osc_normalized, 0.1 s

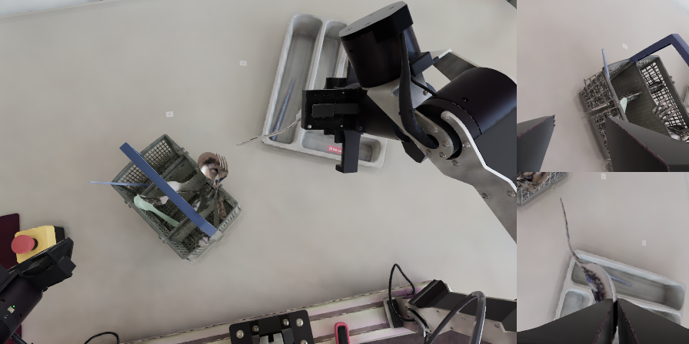R 350 -134 319, 51 20 -83, 86 -16 49, 3. L 229 308 219, 64 -18 -75, 15 -92 35, 39. Camera 147 -1 762, 26 -5 -96, -19 -98 0

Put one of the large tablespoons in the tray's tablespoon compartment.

[0.042, -0.029, -0.018, 0.012, -0.009, -0.115, 1.00, 0.000, 0.000, 0.000, 0.000, 0.000, 0.000, 0.07]
